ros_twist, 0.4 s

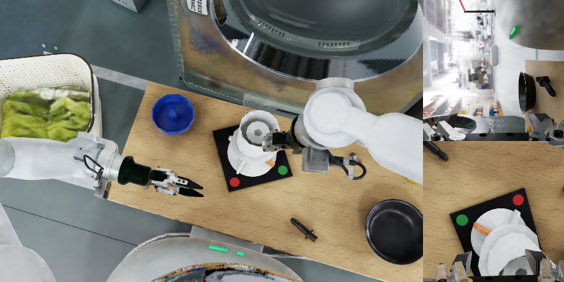R 423 -51 351, 8 16 -98, -22 96 14, 64. L 300 102 286, -1 -100 0, 0 0 -100, 84. Camera 105 22 1264, 31 8 -95, 26 -97 0

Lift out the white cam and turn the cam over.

right_twist: {linear: {x: 0.054, y: 0.061, z: 0.001}, angular: {x: -0.18, y: 0.14, z: -0.28}}
right_gripper: {position: 0.065}
left_twist: {linear: {x: 0.000, y: 0.000, z: 0.000}, angular: {x: 0.00, y: 0.00, z: 0.00}}
left_gripper: {position: 0.085}
